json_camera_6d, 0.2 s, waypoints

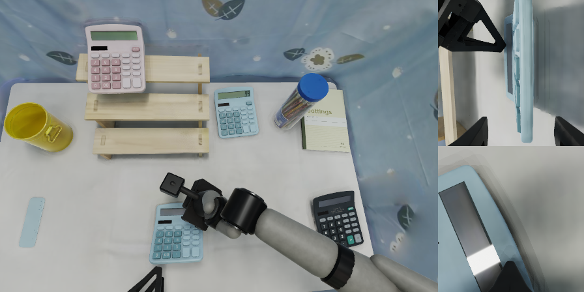R -83 156 601, -54 25 80, 36 -79 49, 0. L -129 277 484, 23 -58 79, -5 80 60, 42. Camera 649, 8 -28 -96
{"right": {"position": [-0.083, 0.156, 0.601], "rotation": [-0.760, -0.556, -0.337, 0.363, -0.793, 0.490], "gripper": 0.000}, "left": {"position": [-0.129, 0.277, 0.484], "rotation": [0.973, 0.176, -0.152, -0.051, 0.798, 0.600], "gripper": 0.042}}

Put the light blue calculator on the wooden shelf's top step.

{"right": {"position": [-0.083, 0.156, 0.601], "rotation": [-0.760, -0.556, -0.337, 0.363, -0.793, 0.490], "gripper": 0.000}, "left": {"position": [-0.120, 0.269, 0.494], "rotation": [0.975, 0.162, -0.150, -0.040, 0.798, 0.601], "gripper": 0.035}}
